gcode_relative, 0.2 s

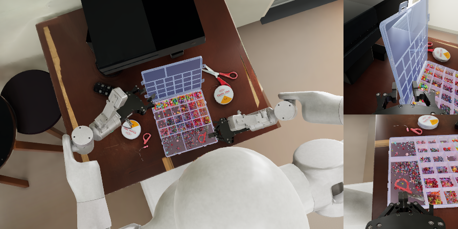R 181 -107 21, 7 87 -49, 100 -8 0, 0. L 379 49 97, 33 -88 -34, -91 -39 12, 28. Camera 132 61 1108, 15 -6 -99, -36 -93 0

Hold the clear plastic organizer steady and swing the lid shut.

T2 G91 G1 X-9.8 Y0.4 Z3.0 A1.9 B-5.5 C-5.1 S28.0
